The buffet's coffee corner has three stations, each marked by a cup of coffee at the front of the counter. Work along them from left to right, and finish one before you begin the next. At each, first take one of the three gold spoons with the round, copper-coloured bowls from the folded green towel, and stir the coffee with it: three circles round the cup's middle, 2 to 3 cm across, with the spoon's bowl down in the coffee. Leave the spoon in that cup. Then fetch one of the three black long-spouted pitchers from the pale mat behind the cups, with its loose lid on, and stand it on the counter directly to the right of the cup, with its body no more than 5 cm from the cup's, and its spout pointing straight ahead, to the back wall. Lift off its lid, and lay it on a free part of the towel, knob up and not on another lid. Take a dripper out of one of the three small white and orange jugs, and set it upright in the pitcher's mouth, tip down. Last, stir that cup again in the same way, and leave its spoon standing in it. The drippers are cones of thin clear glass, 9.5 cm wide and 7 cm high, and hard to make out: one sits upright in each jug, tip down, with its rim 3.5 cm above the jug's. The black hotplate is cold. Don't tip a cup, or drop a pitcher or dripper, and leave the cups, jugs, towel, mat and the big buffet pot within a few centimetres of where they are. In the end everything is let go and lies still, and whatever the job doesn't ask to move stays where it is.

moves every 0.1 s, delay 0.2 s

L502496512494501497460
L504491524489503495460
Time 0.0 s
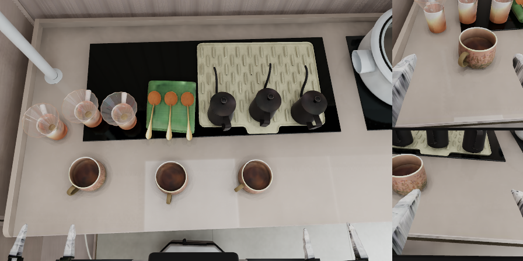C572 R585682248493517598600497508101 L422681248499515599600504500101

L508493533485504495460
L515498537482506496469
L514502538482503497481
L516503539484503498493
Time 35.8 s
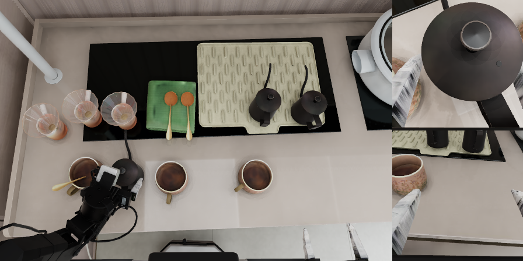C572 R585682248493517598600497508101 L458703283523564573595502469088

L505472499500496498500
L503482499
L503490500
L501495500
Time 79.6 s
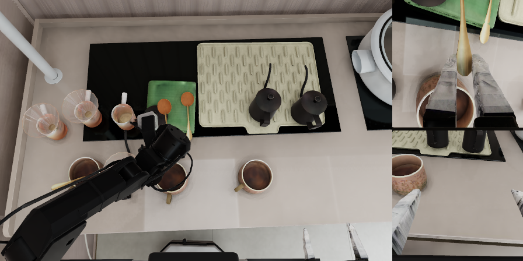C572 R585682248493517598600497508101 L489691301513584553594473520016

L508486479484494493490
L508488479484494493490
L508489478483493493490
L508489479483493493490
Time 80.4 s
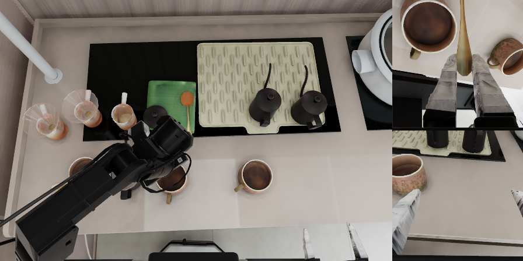C572 R585682248493517598600497508101 L494678283525595516580470552016

L505496487490497496490
L504498489492497497490
L504497488491496497490
L504497487491497497490
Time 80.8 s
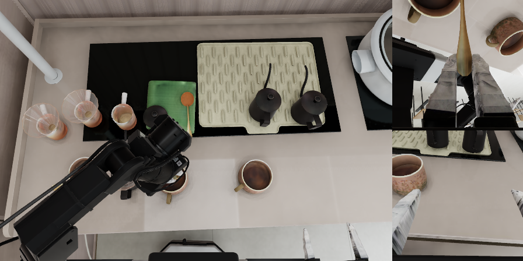C572 R585682248493517598600497508101 L496674276532595502573474564016

L504497490492497497490
L503499494495499498490
L502501495496499498490
L502502493495498498490
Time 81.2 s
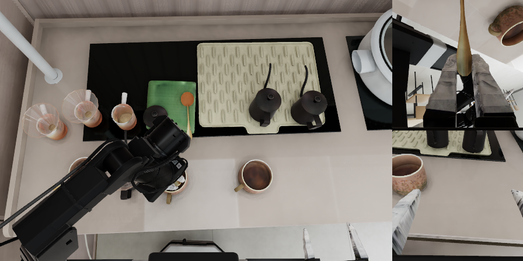C572 R585682248493517598600497508101 L497672272536593494568478570016

L502502492494497498490
L502500492494498497490
L502500493495498497490
L501500497497499498490
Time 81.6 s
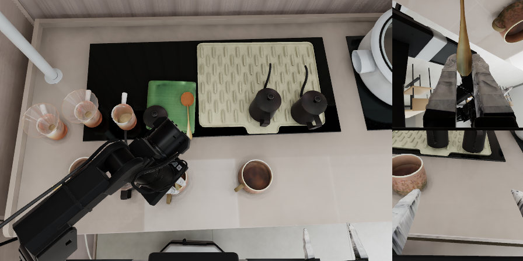C572 R585682248493517598600497508101 L498673269538592489566482573016

hold
hold
hold
hold
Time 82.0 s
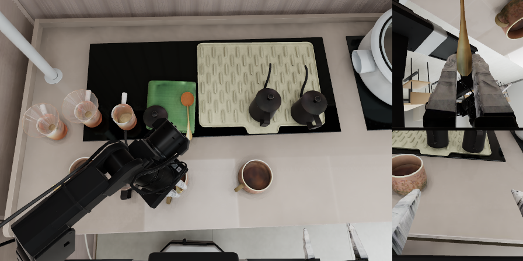C572 R585682248493517598600497508101 L498673268540591486565483574016

hold
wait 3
L498508506496498498490
L497515512491495497490
L493521518489493497490
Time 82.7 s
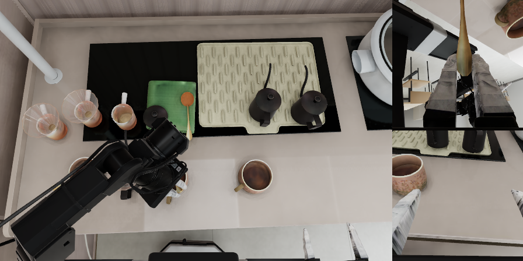C572 R585682248493517598600497508101 L498673268541590485564483574016

L493524520488493497490
L492527520487494497490
L492527520487494497490
L489521509492495500490
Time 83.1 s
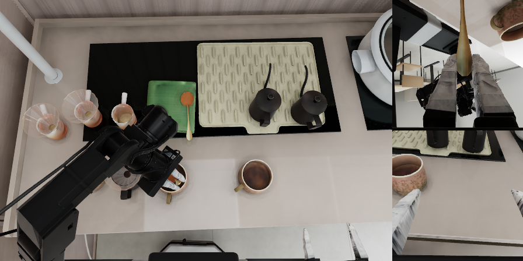C572 R585682248493517598600497508101 L497678273549584476558489580016

L487513497497497502490
L495504486
L503497484
L511496487
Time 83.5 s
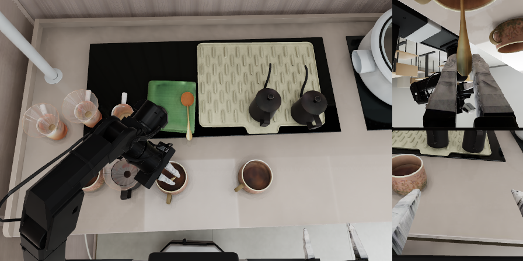C572 R585682248493517598600497508101 L494685275551581471554496584016

L514497490
L516499497
L516501503
L513503509
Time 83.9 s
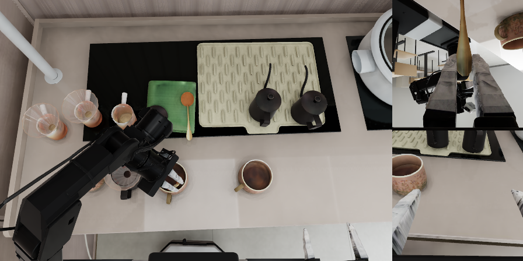C572 R585682248493517598600497508101 L497684272552580471553495584016

L509505513
L502506515
L496507516
L489507513
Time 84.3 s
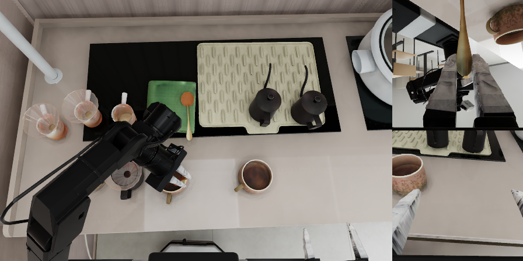C572 R585682248493517598600497508101 L501682275553580472554494584016

L485506509
L484504501
L484502495
L488499489
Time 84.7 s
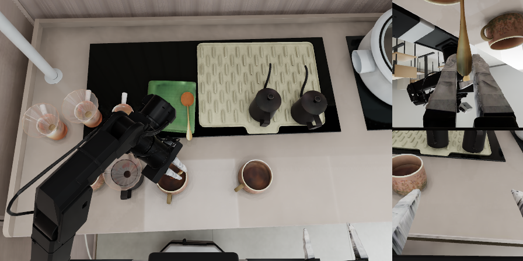C572 R585682248493517598600497508101 L497684279552581472554494584016

L492496486
L499496484
L504496483
L511497486
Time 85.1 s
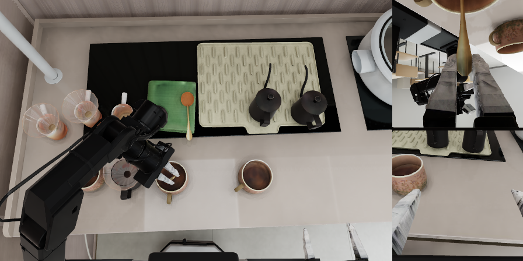C572 R585682248493517598600497508101 L493685276551581471554496584016

L515497489
L517499497
L517500502
L513503509
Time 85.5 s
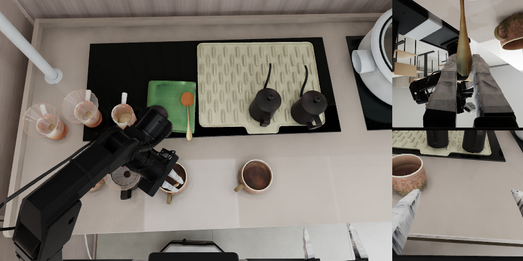C572 R585682248493517598600497508101 L497684272552580472553495584016

L508505513
L501506515
L496507516
L489507513
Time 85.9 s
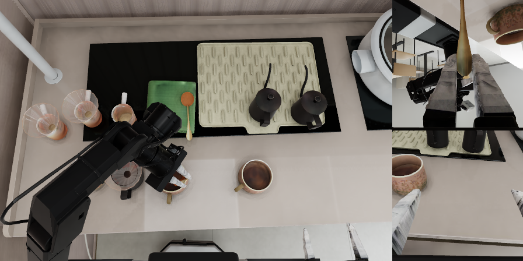C572 R585682248493517598600497508101 L501682275553580472554494584016

L486506509
L484503501
L484502495
L488499489
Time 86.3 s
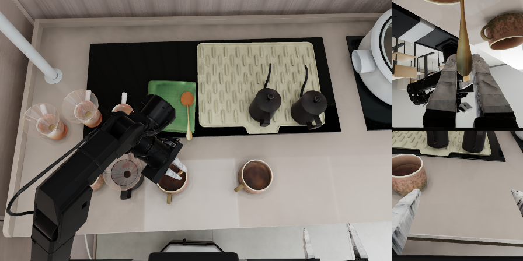C572 R585682248493517598600497508101 L497684279552581472554494584016

L492497486
L499496484
L504496483
L511496486
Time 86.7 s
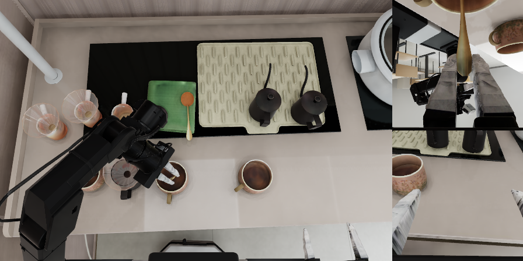C572 R585682248493517598600497508101 L493685276551581471554496584016

L515497489
L516499497
L517500503
L513503510
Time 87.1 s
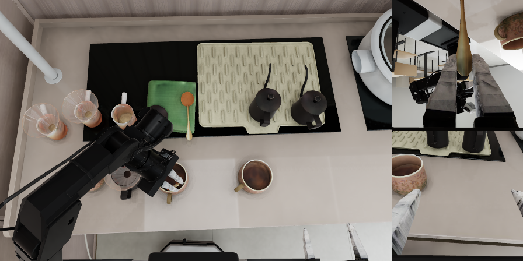C572 R585682248493517598600497508101 L497684272552580471553495584016

L509506513
L501507515
L496507515
L489506513
